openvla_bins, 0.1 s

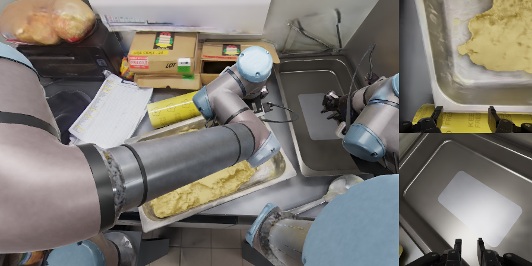R 435 -66 709, 4 7 100, 64 77 -8, 24. L 158 -106 755, 13 14 98, -96 27 8, 63. Camera 769, -3 -44 -90

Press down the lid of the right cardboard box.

125 124 129 128 128 124 70 123 127 128 130 127 127 187
